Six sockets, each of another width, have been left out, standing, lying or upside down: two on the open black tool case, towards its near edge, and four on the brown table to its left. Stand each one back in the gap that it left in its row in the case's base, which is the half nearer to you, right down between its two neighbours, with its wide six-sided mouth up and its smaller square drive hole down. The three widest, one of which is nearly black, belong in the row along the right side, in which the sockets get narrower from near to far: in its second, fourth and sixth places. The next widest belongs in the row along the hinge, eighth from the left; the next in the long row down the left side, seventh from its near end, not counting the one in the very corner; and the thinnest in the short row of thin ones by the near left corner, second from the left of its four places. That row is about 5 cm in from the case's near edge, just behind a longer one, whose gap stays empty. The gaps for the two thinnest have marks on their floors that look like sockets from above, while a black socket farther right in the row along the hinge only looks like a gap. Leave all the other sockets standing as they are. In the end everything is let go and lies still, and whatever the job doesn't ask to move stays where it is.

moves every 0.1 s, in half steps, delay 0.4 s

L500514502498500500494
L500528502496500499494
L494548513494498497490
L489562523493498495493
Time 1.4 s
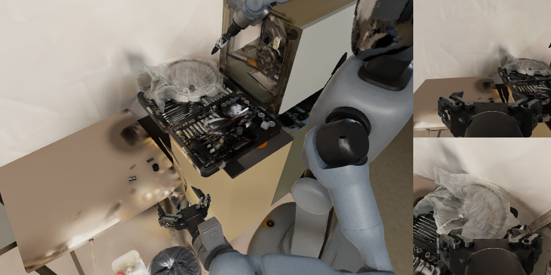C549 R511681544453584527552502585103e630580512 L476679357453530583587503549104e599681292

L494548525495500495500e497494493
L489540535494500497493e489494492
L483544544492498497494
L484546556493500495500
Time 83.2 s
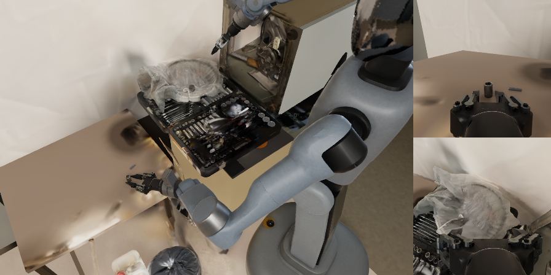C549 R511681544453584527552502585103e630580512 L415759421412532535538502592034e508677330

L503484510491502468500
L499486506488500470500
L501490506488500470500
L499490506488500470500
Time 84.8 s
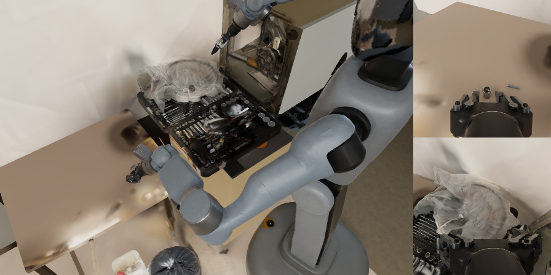C549 R511681544453584527552502585103e630580512 L417757422439575525539501592034e502666328

L495500495500500500470
L498498500500500500481
L498498500500500500482
L498498500500500500482
hold
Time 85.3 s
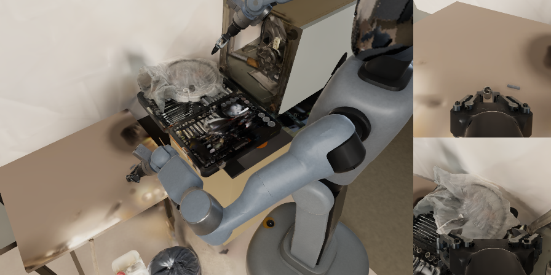C549 R511681544453584527552502585103e630580512 L416757422439575525539501592018e502666328

L498492502
L498488500
L498478500
L502474502
L501480504
L501492504
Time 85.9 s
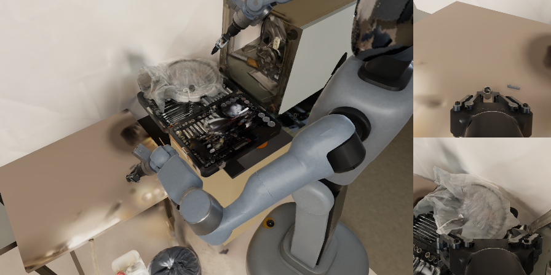C549 R511681544453584527552502585103e630580512 L416756422439575525539501592018e502666328

hold
hold
L502486502
L502474502500502500490
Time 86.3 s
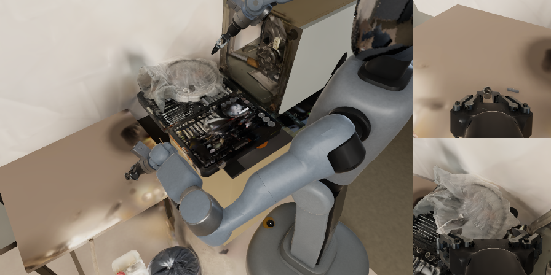C549 R511681544453584527552502585103e630580512 L416753422439575525539501592018e502665327

L508446511502506500490
L517430519502508500490
L539420540502510502490
L557422555500510500490
L564440560502510500490
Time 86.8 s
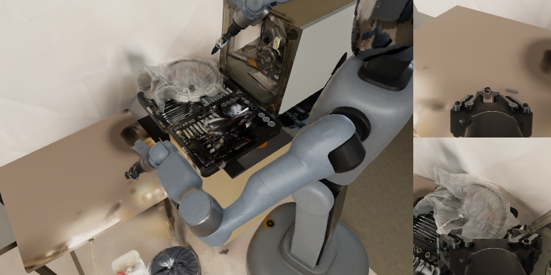C549 R511681544453584527552502585103e630580512 L417750422439575525540501592018e502663326

L557452555502510500490
L556466547500508500490
L555468551502508500490
L557472553502508500490
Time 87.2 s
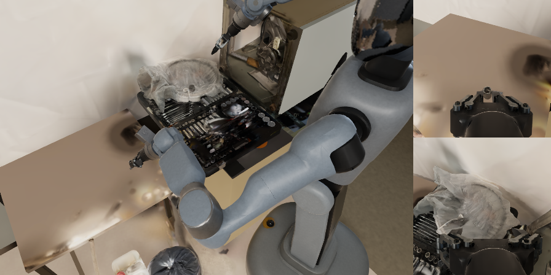C549 R511681544453584527552502585103e630580512 L425734429441575529545501589019e501660324

L555476551502508500490
L557478551502510500490
L557482549500508500490
L559484549500508500490
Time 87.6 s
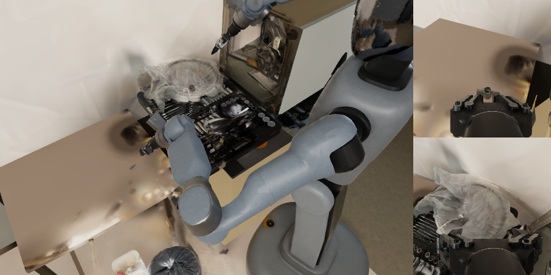C549 R511681544453584527552502585103e630580512 L436729438442575532549501587019e500660326

L561488551500508500490
L559492549500508500490
L559492551500508498490
L557494549500508498490
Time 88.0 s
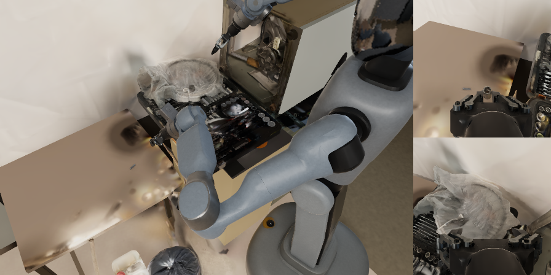C549 R511681544453584527552502585103e630580512 L447725448444575535554501584019e499662331

L557492551502508500490
L560496547502508500490
L560498547500508500490
L557500549500508500490
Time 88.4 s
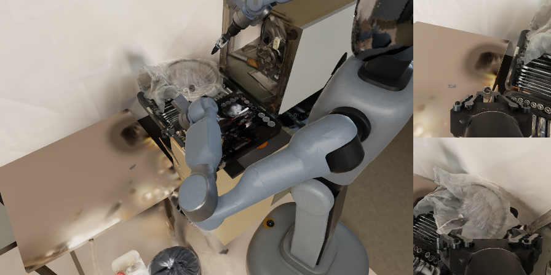C549 R511681544453584527552502585103e630580512 L458723457446575537558501582019e498665338

L557498551500506500490
L556502547500506500490
L557504549502508500490e497502546
L550506542500506502490e498500542
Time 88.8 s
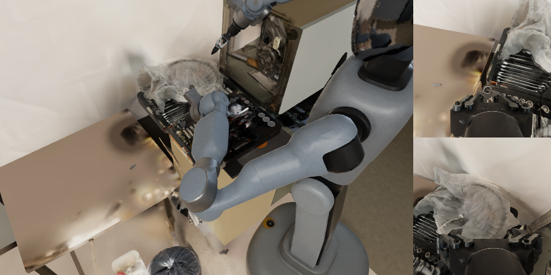C549 R511681544453584527552502585103e630580512 L469723467448576540562501578019e498668346

L530504527
L525508522500502500490
L519510519500502500490
L527510522
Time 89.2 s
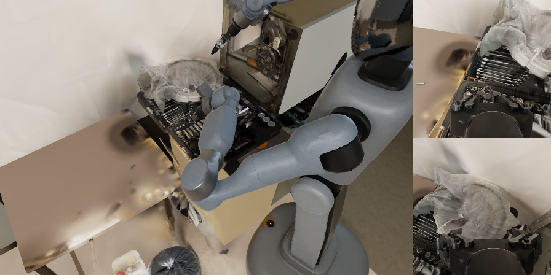C549 R511681544453584527552502585103e630580512 L479723475450575543565501576019e499670354

L520510515500502500490
L517510511e496492512
L513510508e495488509
L509504509500502500490
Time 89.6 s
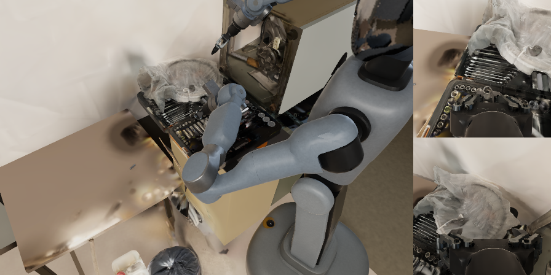C549 R511681544453584527552502585103e630580512 L485724481451575544567501574019e499670360

L509502509
L509504507
L511504510
L507504507500502500490
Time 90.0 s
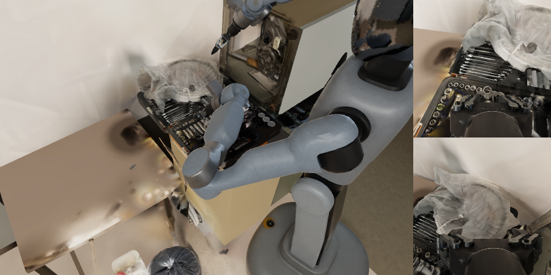C549 R511681544453584527552502585103e630580512 L488726482451575544568501574019e499670362

L504504503
hold
hold
hold
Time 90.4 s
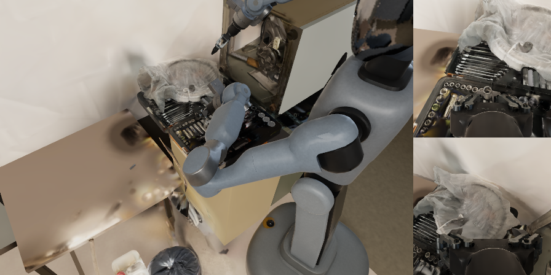C549 R511681544453584527552502585103e630580512 L490726484452575545568501573019e499670364

L500512498502500502490
L500520498
L503526496
L500520498
L497512504
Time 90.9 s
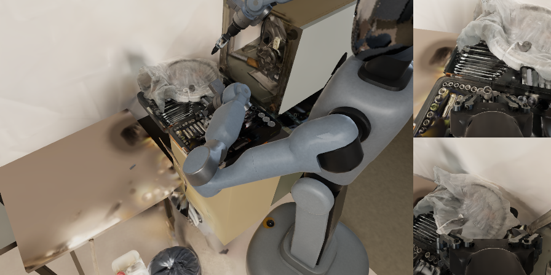C549 R511681544453584527552502585103e630580512 L490726485451574546569501573019e499671364

L497508506
L495506509
L494502511
L495502509
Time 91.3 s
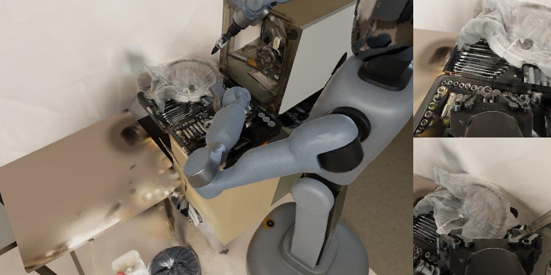C549 R511681544453584527552502585103e630580512 L489730484451574546569501573019e500672363

L495504507
L499506506
L500510502e497494504
L502508500e496492501
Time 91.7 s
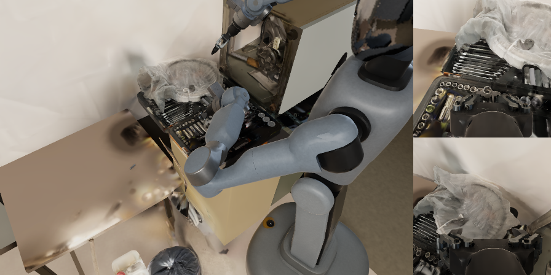C549 R511681544453584527552502585103e630580512 L488731486451574545569501573019e500672364

L500508500
L498510502
L500508500
L500504500
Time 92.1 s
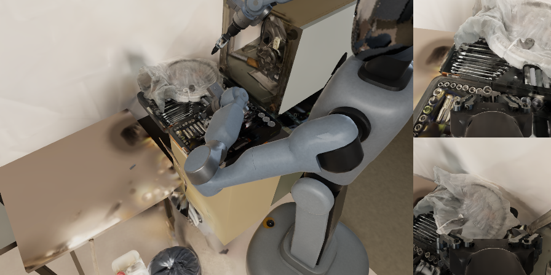C549 R511681544453584527552502585103e630580512 L488732486451575545569501573019e500671365

hold
hold
hold
hold
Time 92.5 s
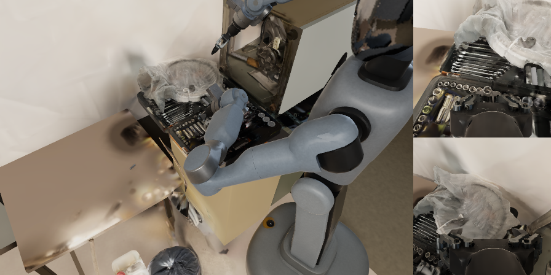C549 R511681544453584527552502585103e630580512 L488733487451574545569501573019e500671365

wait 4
L502500500500500500514
L502500500500500500507
L500500500500500500506
hold
hold
hold
L497484495500498500500
L493468493500494500500
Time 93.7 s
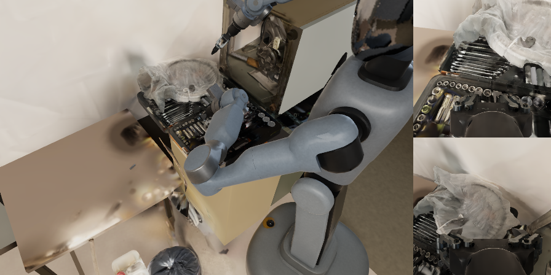C549 R511681544453584527552502585103e630580512 L488733487451574545569501573026e500671365

L470464481498486498500
L448470472499478496500
L448480472498480498500
L446488468499478496500
L443492463497476493500
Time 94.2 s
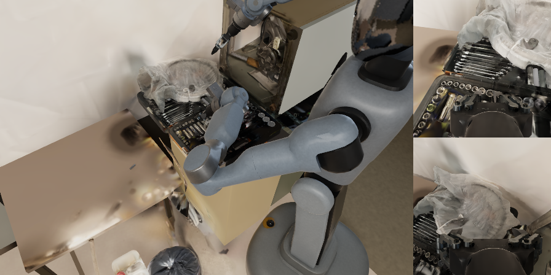C549 R511681544453584527552502585103e630580512 L486730484450576542565501576026e499670365

L437492462497474495500
L437496464499474496500
L437500462499474496500
L437500460499476496500e488476496
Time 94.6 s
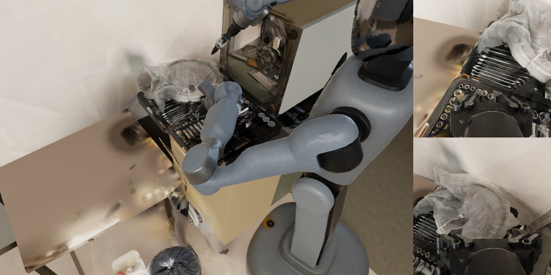C549 R511681544453584527552502585103e630580512 L476728477447578532552501585026e498669364

L439502461499476494500e486472498
L433504460497474495500
L439508463497476495500
L441510463499476494500
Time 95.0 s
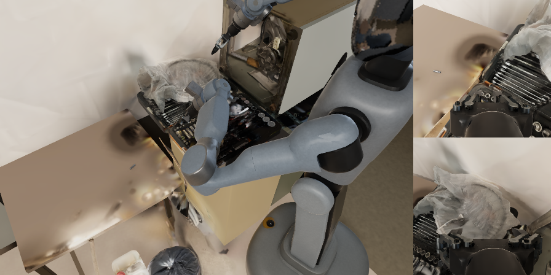C549 R511681544453584527552502585103e630580512 L464729470445581521537500593026e498668364

L439510461501474494500
L439512463501474494500e491478505
L439516463499474494500e491476507
L435516460499474496500
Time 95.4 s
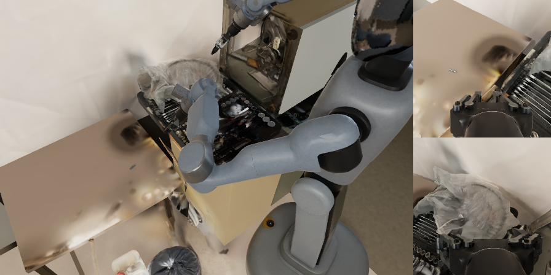C549 R511681544453584527552502585103e630580512 L454730463445583512523501597026e496665363

L443520461499474494500
L447526464501474494500
L444532466501474494500
L447532464501476494500e497488518
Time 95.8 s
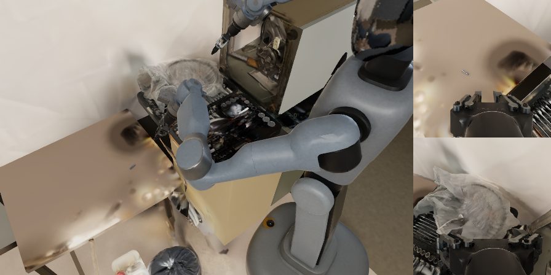C549 R511681544453584527552502585103e630580512 L441734454448585501503501600026e495662365

L450538466501474492500e498490524
L448538468501474494500
L456540471501476494500
L471524478501484496500
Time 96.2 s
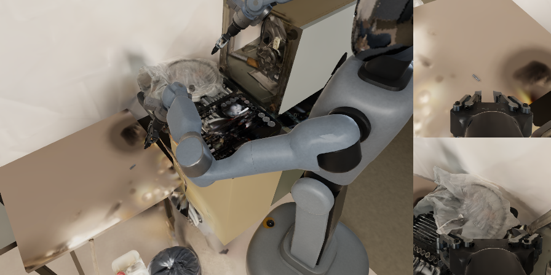C549 R511681544453584527552502585103e630580512 L432741447453588493486500599026e496662368

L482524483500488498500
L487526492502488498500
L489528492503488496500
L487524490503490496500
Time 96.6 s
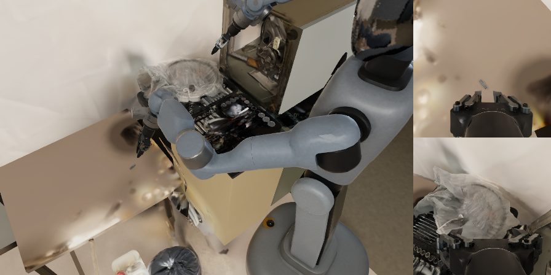C549 R511681544453584527552502585103e630580512 L423748442457589486472501596026e497662374

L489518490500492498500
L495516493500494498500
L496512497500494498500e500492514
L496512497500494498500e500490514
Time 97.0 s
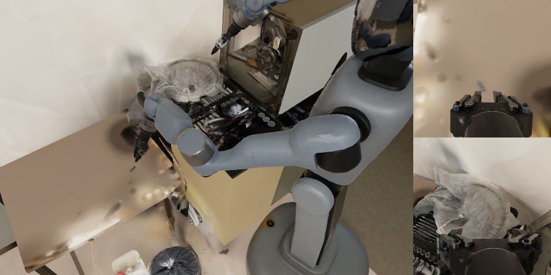C549 R511681544453584527552502585103e630580512 L421752441460590485465500594026e498663377

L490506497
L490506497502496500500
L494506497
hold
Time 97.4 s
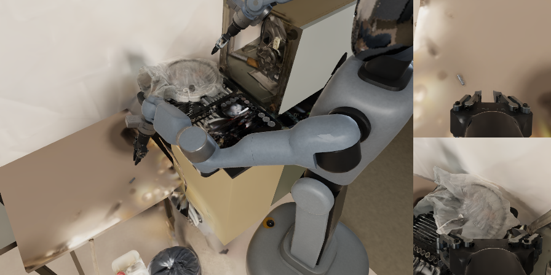C549 R511681544453584527552502585103e630580512 L420756440462591483461501592026e499663380

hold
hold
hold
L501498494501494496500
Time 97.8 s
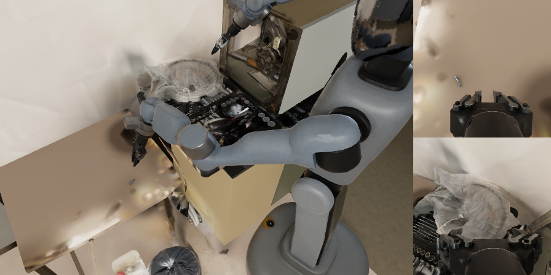C549 R511681544453584527552502585103e630580512 L419757439462591483460500592026e499663381

L502498488501490496500
L500494472503484494500
L502490462505480493500
L498488447508474489500
L502488448508470489500
L502492446508470489500
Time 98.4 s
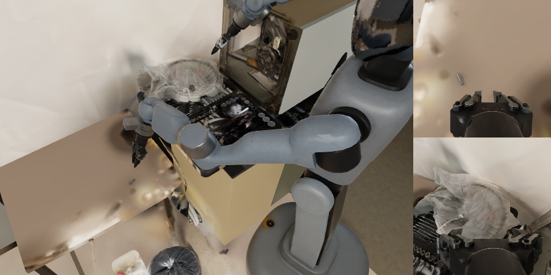C549 R511681544453584527552502585103e630580512 L420757437466592482454500589026e499662381

L504498448510472489500
L498514457507478493500
L498530469505486497500
L504522488502494498500
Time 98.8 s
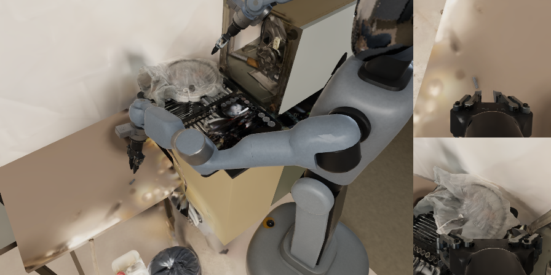C549 R511681544453584527552502585103e630580512 L421755426477595481437500578026e497662375

L501516492
L496516497
L498516498500500498495
L501512496500500498495
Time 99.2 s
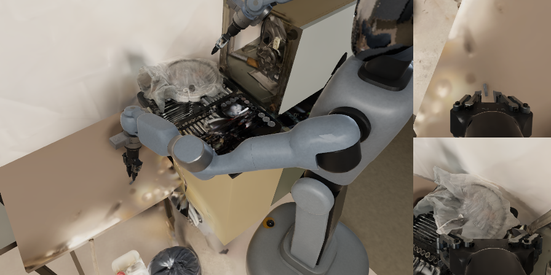C549 R511681544453584527552502585103e630580512 L421759420482597482429500570026e497663372

L499510496500500500494
L500510498
L500508498498500500479
L500504500500502500480
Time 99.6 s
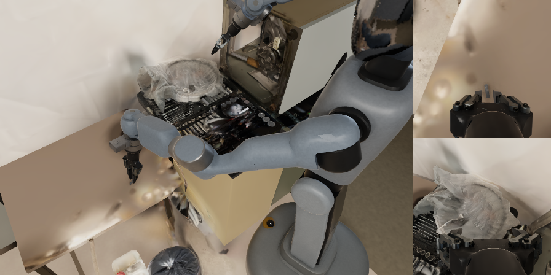C549 R511681544453584527552502585103e630580512 L420761419483597482429500570022e497664373

L502502500500502500489
L502502500500500500494
L502502500500500500494
L502502500500500500494
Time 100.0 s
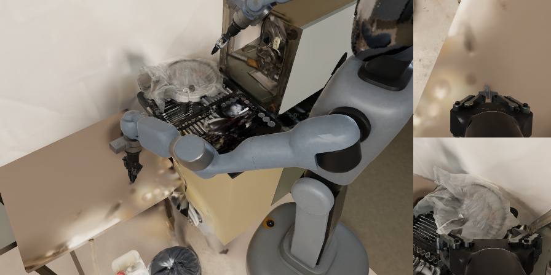C549 R511681544453584527552502585103e630580512 L420762419482597482428500570009e497664374

L502496498
L502490498
L500480500
L498474502
L495480503
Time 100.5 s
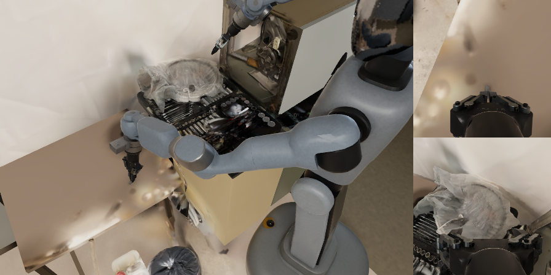C549 R511681544453584527552502585103e630580512 L420762419482597482429500570006e497664373

L495488505
L497494504
L496494501
L496494501
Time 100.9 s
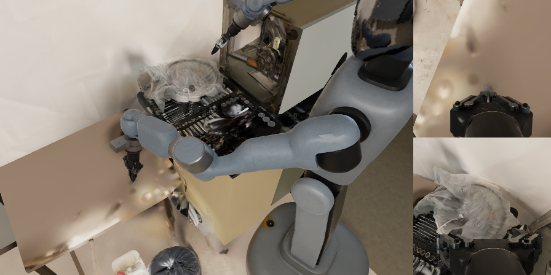C549 R511681544453584527552502585103e630580512 L421760419483597482429500570006e497663372

L498494502
hold
hold
hold
hold
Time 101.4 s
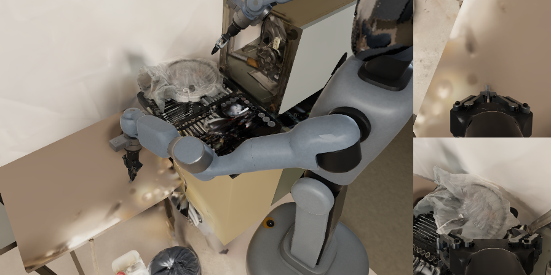C549 R511681544453584527552502585103e630580512 L420759419482597482429500570006e497663371

L500498500500504500494
L500498500500508500494
L500498500500514500494
L500496500498518500494
L503496496498528500494
L505494497500536500494
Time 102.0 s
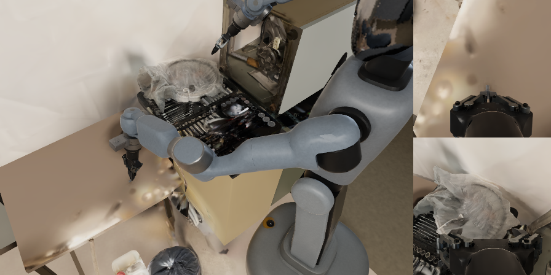C549 R511681544453584527552502585103e630580512 L420758419482597483430499571006e496663370

L505494493500540500494
L508494497498542500494
L508494497500542502494
L509494495500540502494
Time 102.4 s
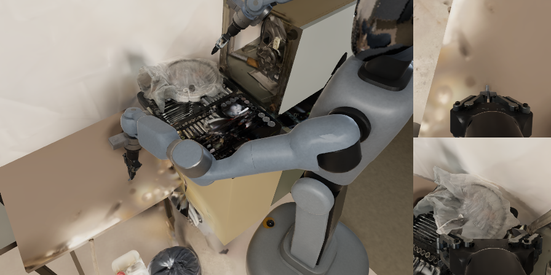C549 R511681544453584527552502585103e630580512 L420757419479597486444499583006e495662365

L510496489498540500494
L513498496498542500494
L511498492500542500494
L512500490500540500494
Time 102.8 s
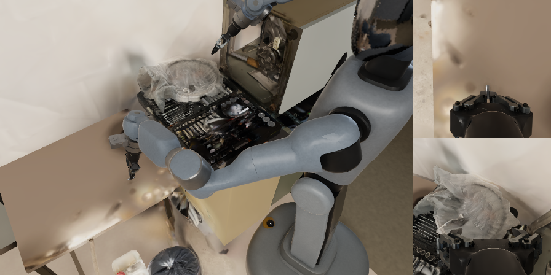C549 R511681544453584527552502585103e630580512 L420755418476597492466499594006e494661356

L510500487498540500494
L513502492498542500494
L512502490500540500494
L510502487500540500494e497466467
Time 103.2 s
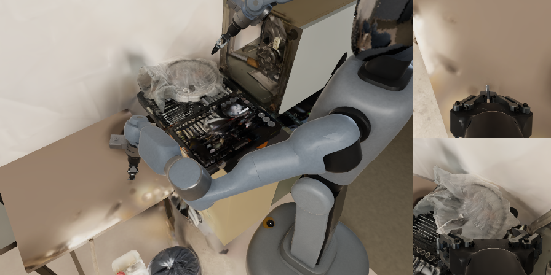C549 R511681544453584527552502585103e630580512 L421753416474597500497499600006e494659346

L510502487498540500494e490444474
L508498487498540502494
L508498487498540502494
L507500481498540502494
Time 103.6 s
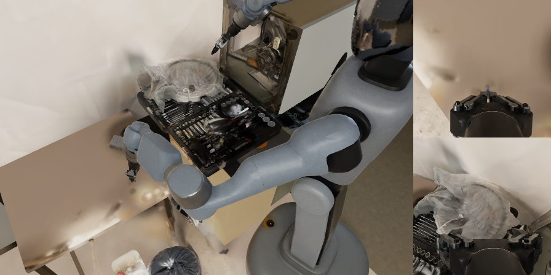C549 R511681544453584527552502585103e630580512 L423754414475597508526499597006e494653339

L507500483498540502494
L507502481498538500494
L509504483498538500494e495460507
L507504483498540502494
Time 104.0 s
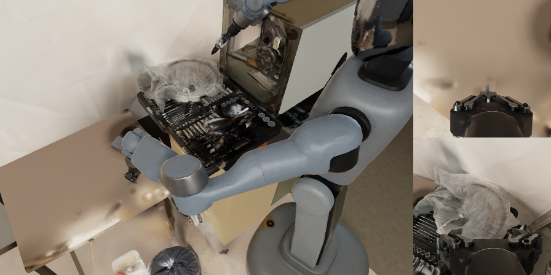C549 R511681544453584527552502585103e630580512 L425753413477596515553499585006e491640337

L504502484498540502494
L504504484498538500494
L503506482498536500494e496476516
L502506484498536500494e495474521
